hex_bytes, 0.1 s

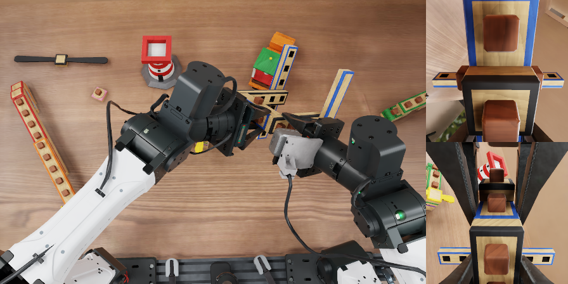R 137 610 233, -57 47 68, 24 -69 68, 31. L 92 606 245, 79 54 28, 23 -70 68, 31. Camera 885, 1 95 31, 100 -1 0

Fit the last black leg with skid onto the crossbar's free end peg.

800800800800800800FFF7FB8018047F97F2806FFF
